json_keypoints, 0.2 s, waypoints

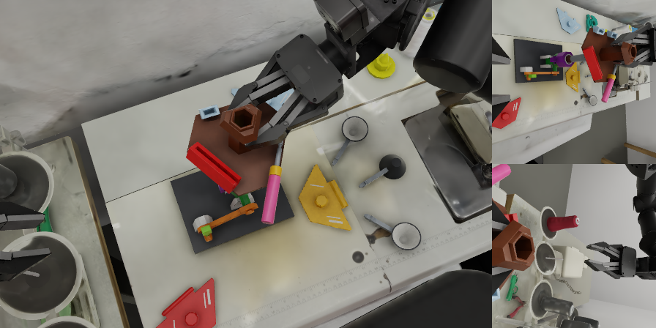R 356 -43 315, -19 93 -32, 98 21 4, 33. L 318 223 334, -6 -71 -70, -100 9 0, 32. Camera 148 47 799, 32 -14 -94, -39 -92 0
{"right": {"points": [378.4, -154.0, 353.1, 330.1, -48.2, 313.6, 382.0, -37.0, 315.8]}, "left": {"points": [325.2, 307.8, 418.4, 291.6, 225.1, 334.0, 343.6, 220.6, 333.9]}}

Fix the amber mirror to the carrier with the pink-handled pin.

{"right": {"points": [376.2, -154.8, 328.6, 346.8, -44.5, 290.1, 366.4, -40.9, 290.8]}, "left": {"points": [324.5, 308.3, 417.1, 290.6, 224.5, 333.8, 343.8, 220.0, 333.9]}}
